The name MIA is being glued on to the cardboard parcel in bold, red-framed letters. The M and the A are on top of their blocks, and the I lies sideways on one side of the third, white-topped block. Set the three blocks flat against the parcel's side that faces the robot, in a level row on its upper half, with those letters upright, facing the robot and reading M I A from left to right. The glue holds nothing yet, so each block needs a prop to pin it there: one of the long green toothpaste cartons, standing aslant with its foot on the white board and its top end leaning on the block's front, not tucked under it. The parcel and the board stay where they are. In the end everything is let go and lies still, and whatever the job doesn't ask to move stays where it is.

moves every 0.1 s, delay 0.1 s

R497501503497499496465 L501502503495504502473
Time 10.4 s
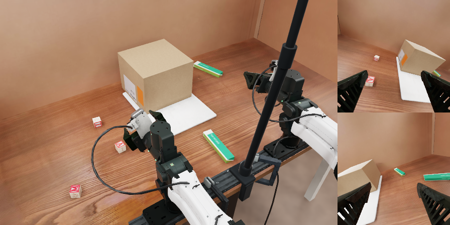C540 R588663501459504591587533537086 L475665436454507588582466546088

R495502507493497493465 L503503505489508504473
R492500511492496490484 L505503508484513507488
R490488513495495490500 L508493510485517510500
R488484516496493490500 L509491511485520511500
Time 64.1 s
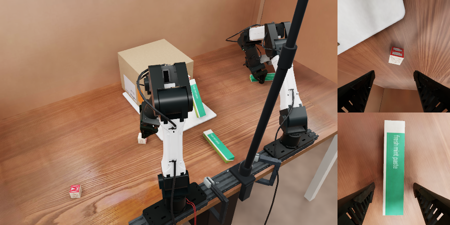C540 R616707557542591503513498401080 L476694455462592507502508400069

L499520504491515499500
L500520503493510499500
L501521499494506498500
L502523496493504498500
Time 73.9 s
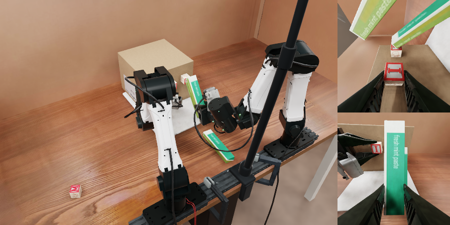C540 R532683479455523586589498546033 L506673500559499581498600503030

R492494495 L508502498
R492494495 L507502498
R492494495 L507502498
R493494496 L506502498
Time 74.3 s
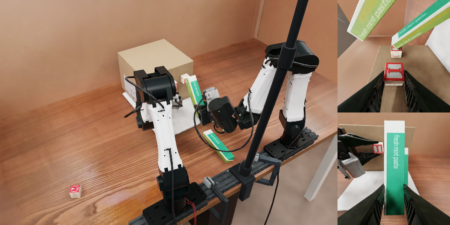C540 R532683479454523586588498547033 L507673500560499580498600503030

R494494498 L504501499
R496496499 L502501499
R498497499
R499498499
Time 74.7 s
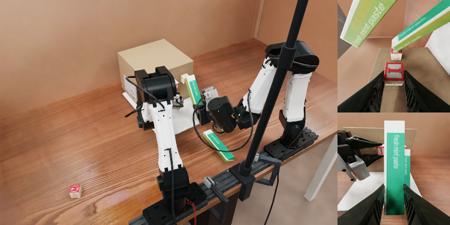C540 R530682478453522586588499548033 L508673500560499580498600502031

hold
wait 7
R490510503501500501490 L498502503
R481519505502501501490 L496503507
R484522505 L495502507
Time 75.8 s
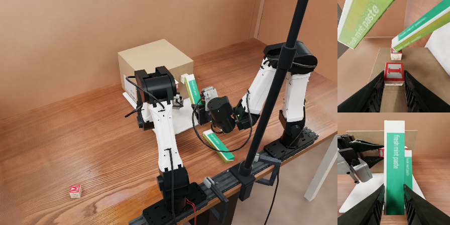C540 R526683478452519586588504548033 L508674500560500580499600502031

R489524507502501496490 L494499509
R489519507 L494496509
R488520508 L493496509
R493518508501501497490 L494497507
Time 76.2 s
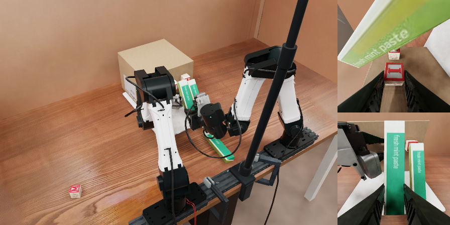C540 R521689478452519586587501548033 L508674502561500579499600501031

R495515509 L494497505
R496514509 L494497504
R496514509 L494497504
R497513509 L494497504
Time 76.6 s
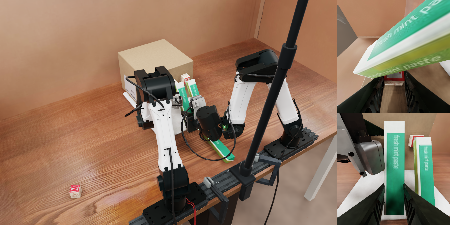C540 R519692480453518586588502548033 L508674502561500579499600501031

R498511508 L495496504
R499512508 L497496503
R498513508 L498498502
R497513508 L499499501
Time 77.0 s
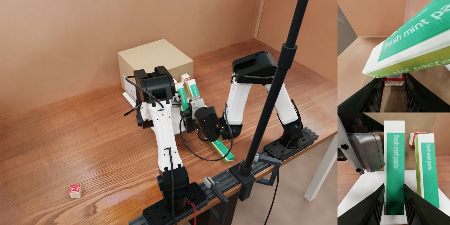C540 R518694481453518587588502547033 L507673503561499579499600502031

R498512507501499497490
R501508506
R502508505
R503507505
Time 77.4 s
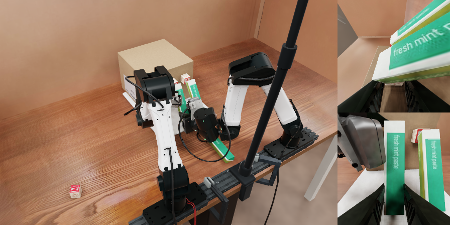C540 R517695481453518586588501548033 L507673503561499579499600502031

R503507505
R503506505
R503505504
R502503502
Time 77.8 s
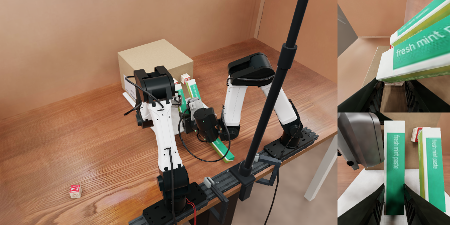C540 R517696482453518586588500548033 L507673503561499579499600502031

R501503501
R501502501
R502501501
hold
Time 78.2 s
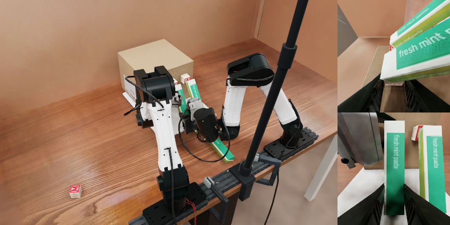C540 R517696483453518586588500548033 L507673503561499579499600502031

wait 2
R501500500500500500528 L499500500500500501514
R501500500500500500528
R501501500500500500522
R502501500 L499498500501500501489
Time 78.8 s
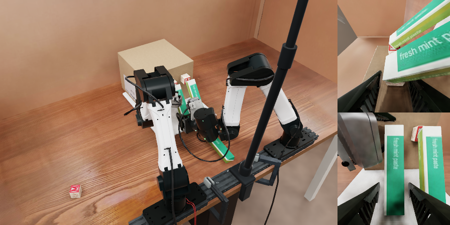C540 R517696483453518586588501548060 L507674503561500579498600501041

R502502500 L499498500501500500489
R502502500 L499498500500500500495
hold
hold
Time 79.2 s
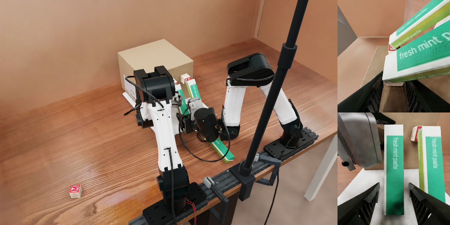C540 R517696483453518586588500548060 L507674503561500579498600501033

L500498500
L500498500
L500498500
L500498500
hold
L500498500
L500498500
L500498499
L500498499
hold
hold
L501498499
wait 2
R501500496 L501499500501500500535
R503499493500498499500 L501499500501500500535
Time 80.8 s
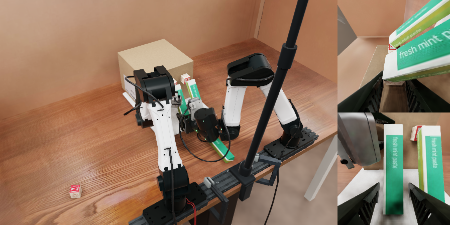C540 R518696483453518586588500548060 L507674503561500579498600501052

R506495488500497500500 L501499500501500500516
R508490484500495501500
R505473478500492501500 L495500492
R503457475500490502500 L490500485
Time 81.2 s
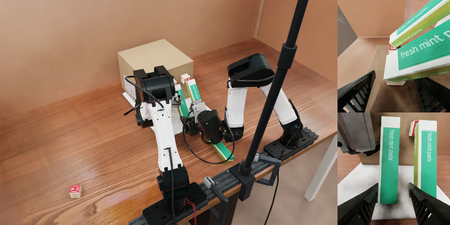C540 R523696479451521584586495551060 L506673503561499579498600503067

R497459478500486499500 L484503477
R494471481500482494500 L483502473498500499500
R493486483501479489500 L483503467495499497500
R492490483501478488500 L482503463492498495500
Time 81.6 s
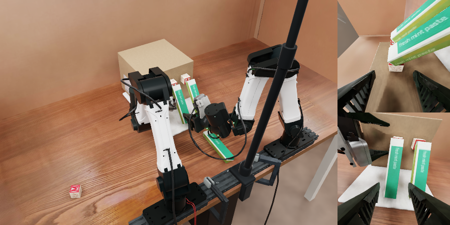C540 R523689475442525577577489562060 L500674496559500581498600502067

R491490486501483492500 L489503472493499496500
R492490488501483493500 L489505472491498494500
R494491489501482492500 L488508467488496492500
R496491490501485493500 L488508470489496492500
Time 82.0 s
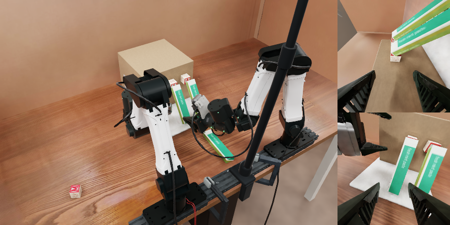C540 R522689472433534566562478575060 L493674485555505584504600491067

R494489488501483493500 L486506470490494491500
R495491487501481492500 L484509467487493489500
R495490490501484495500 L488509473489495491500
R495490488501482494500 L485506474491494491500
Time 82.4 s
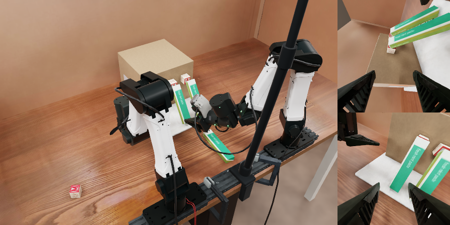C540 R522689470428540557550473582060 L487675477548510587513597482067

R496492487502480491500 L483509472489493489500
R496490487502477490500 L477511467486491487500
R495487486502475491500 L475508468488491487500
R493485484502474492500 L475505469490490489500
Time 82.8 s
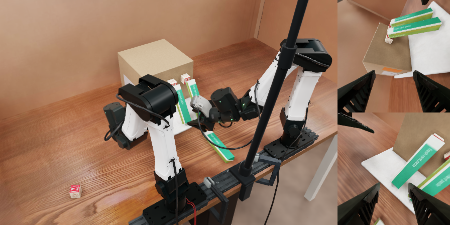C540 R525692468427555542526465590060 L476678467538518591531590469067

R490481483502473494500 L476507470491490489500
R488478484502473495500 L477507470492490489500
R489478484502473495500 L477507471492490489500
R490478484502472496500 L478506472492490489500
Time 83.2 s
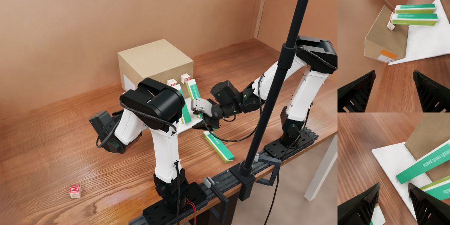C540 R527693466429565527502464593060 L468681457529525592548580464067

R491478484502472496500 L476502474493490491500
R493477484502472497500 L473499476494490492500
R493477485502471497500 L473499476495490493500
R494476486502471498500 L473500476495489493500
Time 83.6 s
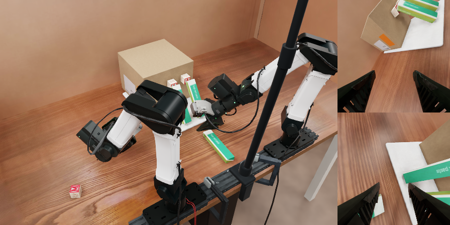C540 R529694463435575509475467591060 L460683448520532593566566463067

R494477486502471498500 L473501475494489493500
R496479487502471498500 L472501473493488492500
R497482488501471498500 L471502472492488493500
R499485489501471497500 L472503471491488493500
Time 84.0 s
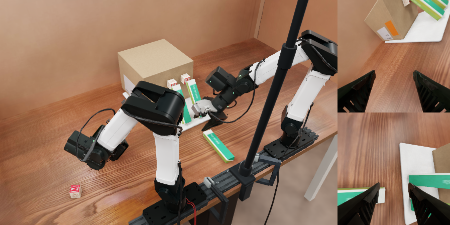C540 R532693460445583491446473580060 L450683437509539592581551470067

R500487488500471497500 L472505470491489492500
R501486489500471498500 L473507468490489491500
R501486491500472498500 L473510466490489490500
R502487492500472498500 L475512464489489489500
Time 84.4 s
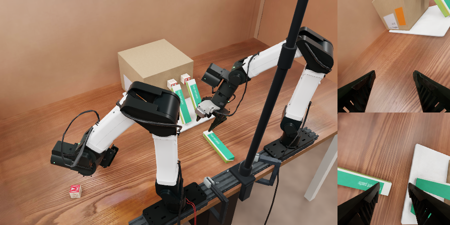C540 R536693458458588478427482566060 L443683427502547588589540477067

R501488492499472498500 L475512463489489488500
R502490493499472499500 L476514463489490488500
R502492494499472499500 L477515462489490488500
R499491496499480502500 L485514474492494491500
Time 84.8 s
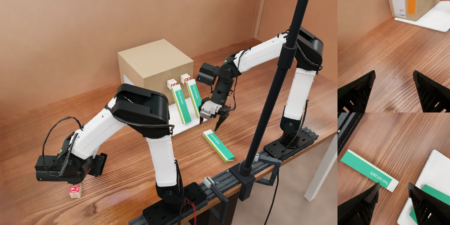C540 R540693456475591467411492545060 L435684415497556583596524486067

R498492496499480502500 L486516473492494491500
R501493496498480499500 L486517471493493489500
R499494496498483500500 L486516474494494490500
R498495498499484501500 L488516477494495490500
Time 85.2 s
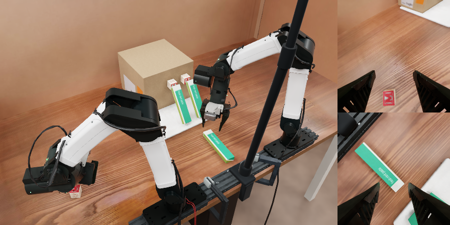C540 R543694455487591461403497526060 L429687405496563577599514494067

R500494498499486501500 L491515480495496490500
R499494498499487500500 L492516479495495490500
R499495499499489500500 L493515482496496491500
R497495500500491501500 L496513488497497493500
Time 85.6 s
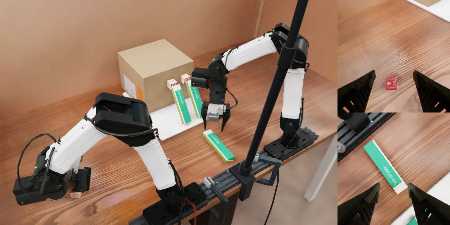C540 R544695455494591458401500516060 L426689400496567574600509497067

R497495500500493501500 L497512491498498493500
R497494500500494501500 L498512491499498493500
R497494500500494500500 L497512491499497493500
R498494500500494500500 L498512491499497493500
